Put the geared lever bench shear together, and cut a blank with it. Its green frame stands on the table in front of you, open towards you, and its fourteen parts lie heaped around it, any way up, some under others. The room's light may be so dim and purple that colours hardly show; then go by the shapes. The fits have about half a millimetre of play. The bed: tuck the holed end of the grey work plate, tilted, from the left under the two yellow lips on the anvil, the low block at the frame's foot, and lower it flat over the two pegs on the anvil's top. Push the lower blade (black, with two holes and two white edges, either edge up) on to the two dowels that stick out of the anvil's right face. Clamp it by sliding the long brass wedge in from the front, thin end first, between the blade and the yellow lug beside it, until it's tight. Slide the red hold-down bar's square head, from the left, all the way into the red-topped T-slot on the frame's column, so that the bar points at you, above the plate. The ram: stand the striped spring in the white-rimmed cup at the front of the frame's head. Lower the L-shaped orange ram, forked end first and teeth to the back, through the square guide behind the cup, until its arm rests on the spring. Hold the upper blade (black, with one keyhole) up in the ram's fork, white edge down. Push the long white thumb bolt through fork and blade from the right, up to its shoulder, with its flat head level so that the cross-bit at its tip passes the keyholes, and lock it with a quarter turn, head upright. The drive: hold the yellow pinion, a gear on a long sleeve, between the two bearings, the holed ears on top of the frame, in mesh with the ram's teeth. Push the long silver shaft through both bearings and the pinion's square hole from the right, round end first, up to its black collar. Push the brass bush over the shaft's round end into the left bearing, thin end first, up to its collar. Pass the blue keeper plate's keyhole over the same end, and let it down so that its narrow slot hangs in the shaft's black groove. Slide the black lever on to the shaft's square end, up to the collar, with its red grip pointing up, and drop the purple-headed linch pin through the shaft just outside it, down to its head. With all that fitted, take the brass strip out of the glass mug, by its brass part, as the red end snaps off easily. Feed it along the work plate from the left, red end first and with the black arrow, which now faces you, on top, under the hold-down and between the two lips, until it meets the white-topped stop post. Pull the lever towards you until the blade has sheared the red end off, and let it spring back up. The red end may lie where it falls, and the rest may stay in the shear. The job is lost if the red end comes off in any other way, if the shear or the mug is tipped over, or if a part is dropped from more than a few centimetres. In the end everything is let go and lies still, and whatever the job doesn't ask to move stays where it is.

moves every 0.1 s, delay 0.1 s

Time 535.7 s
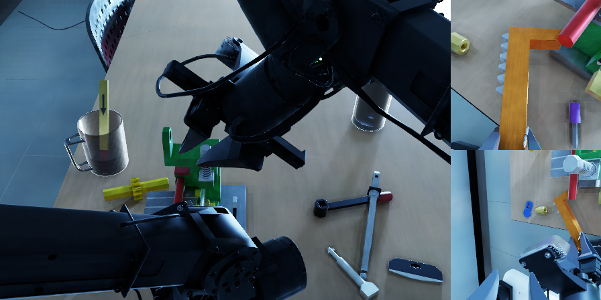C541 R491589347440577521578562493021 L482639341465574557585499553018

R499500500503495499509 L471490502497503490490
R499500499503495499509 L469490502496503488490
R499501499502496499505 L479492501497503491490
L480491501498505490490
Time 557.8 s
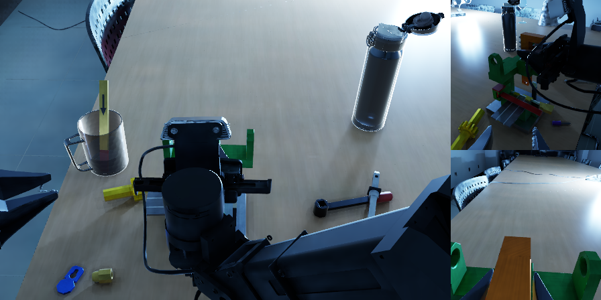C541 R495608377503505600600500497027 L450602351586512550550506413029

R500500484
R500497477
R500494476
R502496473500501501500
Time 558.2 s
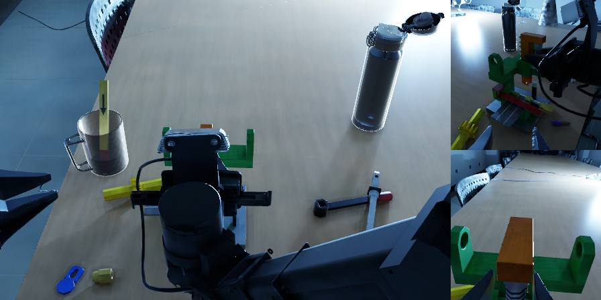C541 R495608371503506600600499497027 L450602351586512550550506413029

R503498470499500500500
R512504475494498499500
R521510481490496498500
R527517484486493496500
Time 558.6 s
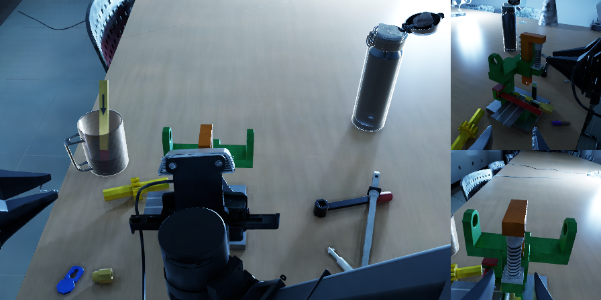C541 R498609360500511599600498500027 L450602351586512550550506413029

R529521484484491496500
R519515489489494497500
R518516489488494497500
R524519488486492496500
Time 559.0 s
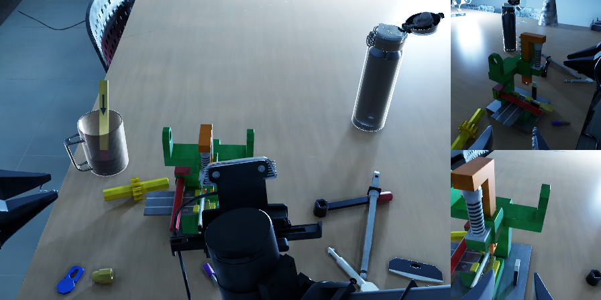C541 R507614355492527596599495510027 L450602351586512550550506413029

R521515491489494497500
R521517491488493497500
R525520489485491496500
R521515492488494496500
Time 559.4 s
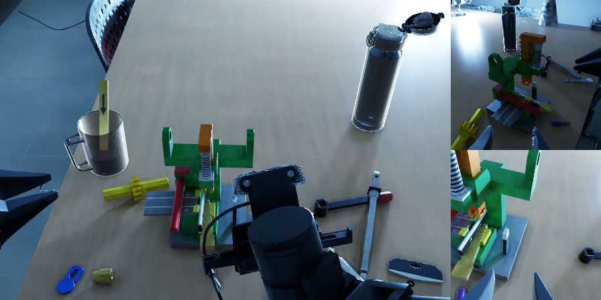C541 R516619353486540591598494518027 L450602351586512550550506413029

R520517493487493495500
R525520493485491495500
R521515494489493496500
R520518494488492495500
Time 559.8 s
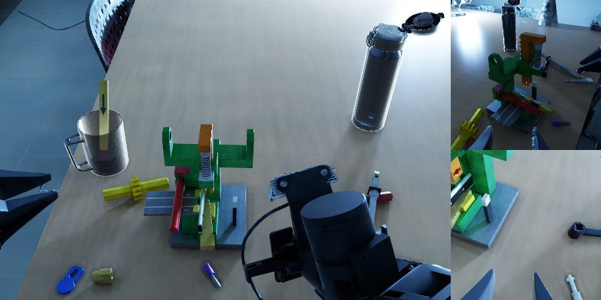C541 R526625350481556581596494527027 L450602351586512550550506413029

R525519496485490495500
R520514497488493496500
R518513497488492496500
R522515500487491496500
